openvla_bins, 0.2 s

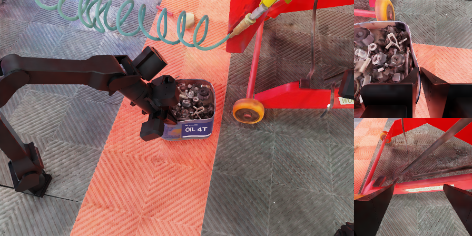R 464 -75 694, 16 -25 96, 97 19 -12, 86. L -10 7 802, 61 50 61, -12 82 -56, 3. Camera 790, 0 -56 -83

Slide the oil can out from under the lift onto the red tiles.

128 128 128 128 128 128 255 127 134 123 129 131 132 0
